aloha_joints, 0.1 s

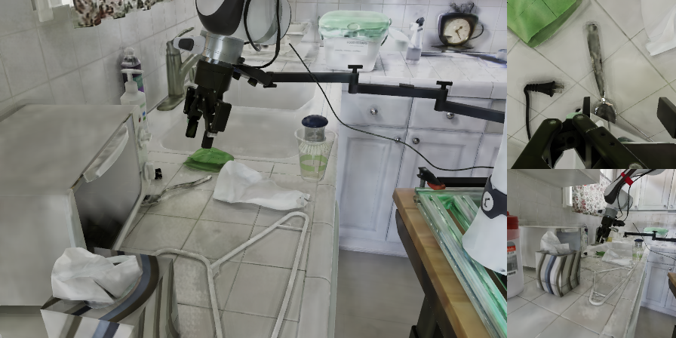R joints -9 16 -12 -121 33 142 -82, 589 -181 316, 25 18 -95, -58 81 0, 70. Camera 453 636 673, 2 -89 -46, -100 -2 0
[-0.158, 0.282, -0.209, -2.108, 0.572, 2.486, -1.424, 0.77]

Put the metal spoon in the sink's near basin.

[-0.213, 0.393, -0.170, -1.967, 0.614, 2.415, -1.589, 0.78]
